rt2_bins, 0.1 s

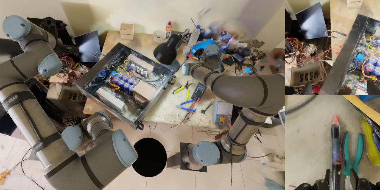R 636 -410 67, 25 -13 -96, 33 -92 21, 36. L 374 401 428, 50 1 -86, -1 -100 -2, 88. Camera -131 -17 1011, 47 3 -88, 11 -99 2

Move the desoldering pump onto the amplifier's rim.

0 129 128 124 127 128 128 152 128 128 128 128 128 128 0
